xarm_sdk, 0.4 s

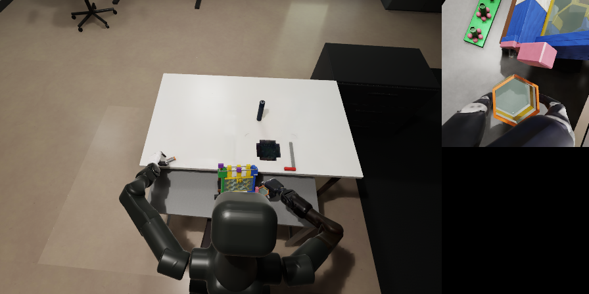R 440 -175 -36, 0 39 -92, 89 43 18, 57, tips -10 74 176, -10 145 187, -17 88 124, -37 96 123, -56 103 119. L 577 402 32, 28 -43 -86, 86 51 2, 38, tips -10 91 166, -12 153 169, 6 108 114, 22 106 114, 43 109 112. Camera -90 49 1281, 53 3 -85, 6 -100 1
right.set_servo_cartesian([440.4, -175.0, -36.4, 169.1, -20.4, 119.6])
right.set_gripper_position(476)
right.move_thumb(-9.6, 74.3, 175.6)
right.move_index(-10.2, 145.4, 187.3)
right.move_middle(-16.8, 88.4, 124.4)
right.move_ring(-36.7, 96.4, 123.3)
right.move_little(-56.1, 102.9, 119.4)
left.set_servo_cartesian([576.6, 401.6, 32.2, 178.4, 30.4, 119.7])
left.set_gripper_position(319)
left.move_thumb(-10.5, 91.1, 166.0)
left.move_index(-12.1, 153.2, 169.2)
left.move_middle(6.1, 108.5, 113.8)
left.move_ring(22.4, 106.3, 113.7)
left.move_little(42.8, 108.7, 112.5)

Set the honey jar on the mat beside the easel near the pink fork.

right.set_servo_cartesian([440.2, -173.4, -38.9, 169.0, -20.5, 120.0])
right.set_gripper_position(95)
right.move_index(-10.2, 145.3, 187.3)
left.set_servo_cartesian([576.5, 401.6, 32.2, 178.3, 30.5, 119.7])
left.set_gripper_position(364)
left.move_thumb(-10.5, 91.2, 166.0)
left.move_index(-12.1, 153.1, 169.2)
